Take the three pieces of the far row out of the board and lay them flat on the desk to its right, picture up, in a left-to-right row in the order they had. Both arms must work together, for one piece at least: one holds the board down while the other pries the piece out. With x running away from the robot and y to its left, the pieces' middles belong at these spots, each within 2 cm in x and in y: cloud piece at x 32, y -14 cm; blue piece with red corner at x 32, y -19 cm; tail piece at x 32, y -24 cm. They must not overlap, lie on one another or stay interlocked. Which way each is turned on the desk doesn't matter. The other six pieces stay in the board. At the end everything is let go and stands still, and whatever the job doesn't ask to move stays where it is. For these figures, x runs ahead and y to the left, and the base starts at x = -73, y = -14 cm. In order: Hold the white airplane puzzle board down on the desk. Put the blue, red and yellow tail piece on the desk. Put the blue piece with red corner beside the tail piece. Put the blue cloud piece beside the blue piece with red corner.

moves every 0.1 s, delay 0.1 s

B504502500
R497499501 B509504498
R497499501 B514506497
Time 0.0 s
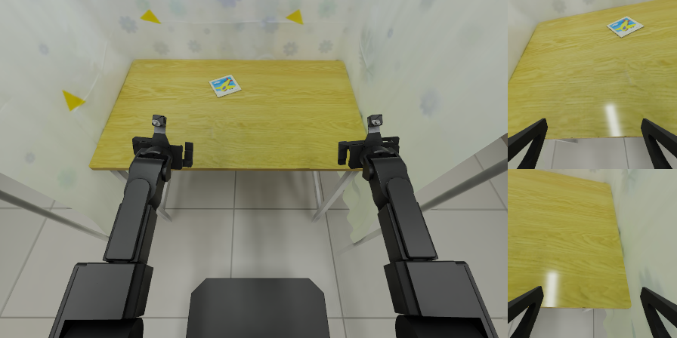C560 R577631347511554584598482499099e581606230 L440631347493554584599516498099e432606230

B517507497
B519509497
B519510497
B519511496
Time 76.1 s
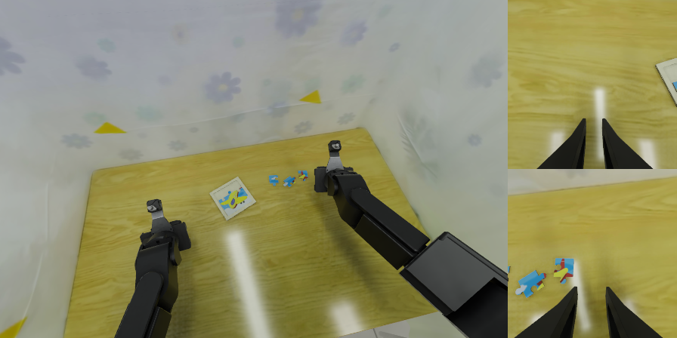C560 R557659330498578563600498505031e601601243 L446660290482577561596500528017e441608187

R501489500
R502491500
R506495497
R508496496
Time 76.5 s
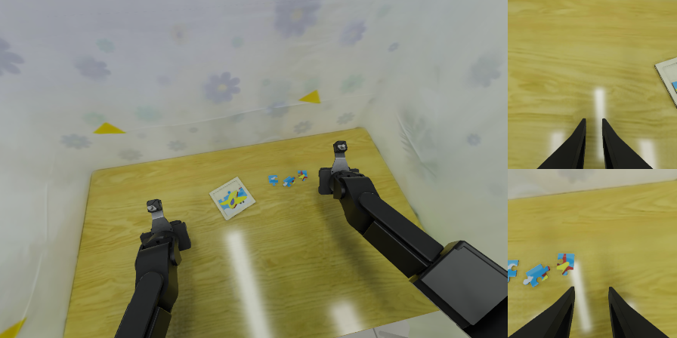C560 R557655328496577564600500506034e604600240 L446660290482577561596500528017e441608187

R506496498
R504496501
R502497503
R502498502
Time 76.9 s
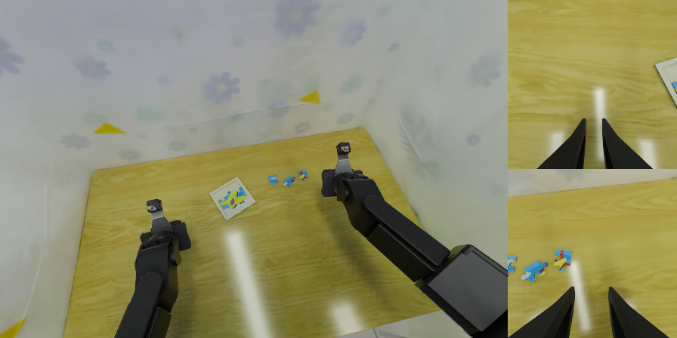C560 R558655326497577564600499506034e605600238 L446660290482577561596500528017e441608187

R502498502
R501499502
hold
hold
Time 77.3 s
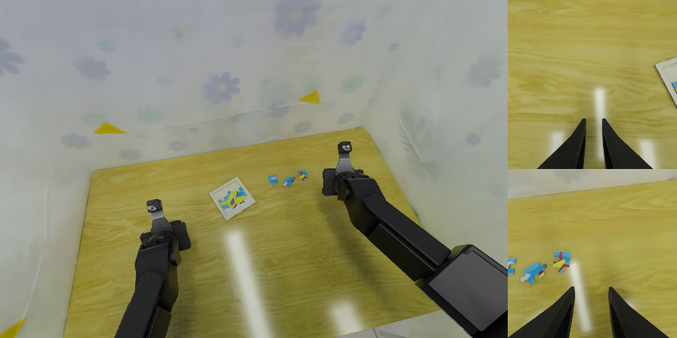C560 R559654327497577564600500505034e605600238 L446660290482577561596500528017e441608187

hold
hold
hold
hold
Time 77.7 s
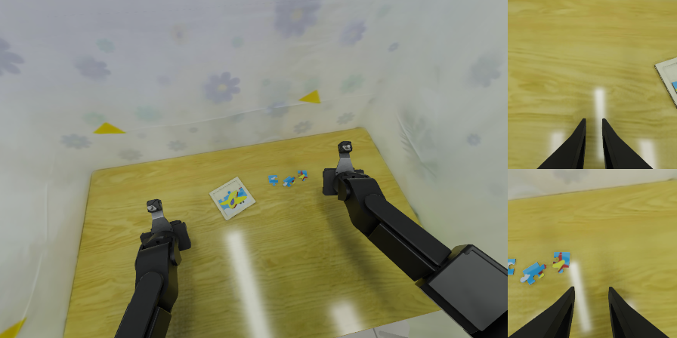C560 R559654327497577564600500505034e605600238 L446660290482577561596500528017e441608187

hold
hold
hold
hold
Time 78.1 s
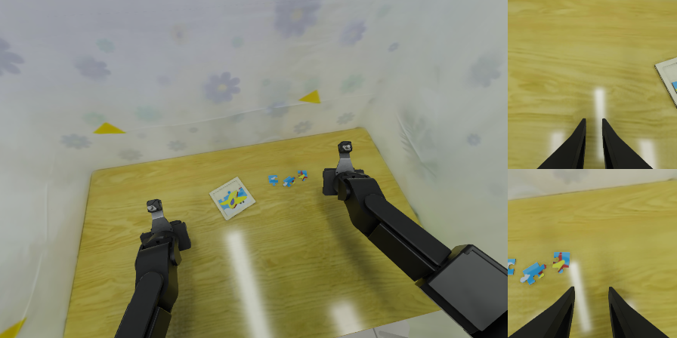C560 R559654327497577564600500505034e605600238 L446660290482577561596500528017e441608187

hold
hold
hold
hold
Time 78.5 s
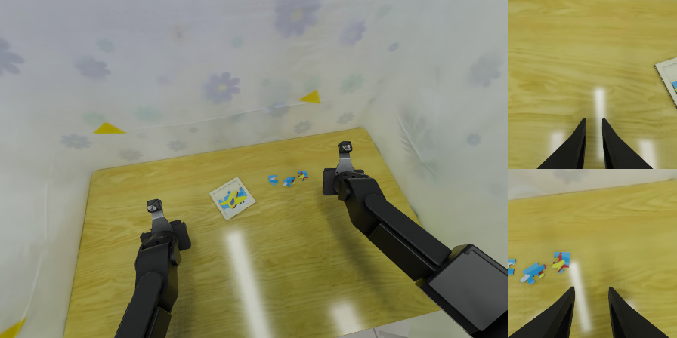C560 R559654327497577564600500505034e605600238 L446660290482577561596500528017e441608187

done
